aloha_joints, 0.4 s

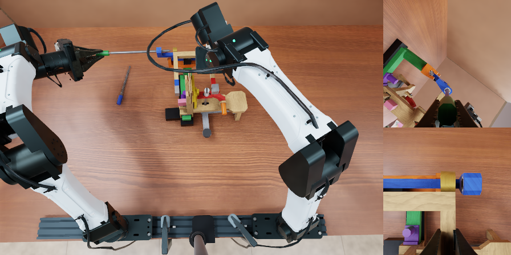R joints 30 116 112 -58 11 24, 450 -31 203, 49 5 -87, 5 -100 -3, 12. L joints 23 122 102 -52 69 -50, 477 292 209, 49 -80 -35, 59 1 81, 14. Camera 62 30 787, 31 0 -95, -1 -100 0
[0.407, 2.124, 1.778, -0.905, 1.196, -0.870, 0.15, 0.522, 2.030, 1.950, -1.006, 0.195, 0.422, 0.12]

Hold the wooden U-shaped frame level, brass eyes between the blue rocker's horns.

[0.392, 2.123, 1.769, -0.882, 1.194, -0.887, 0.00, 0.523, 2.030, 1.948, -1.005, 0.197, 0.423, 0.00]
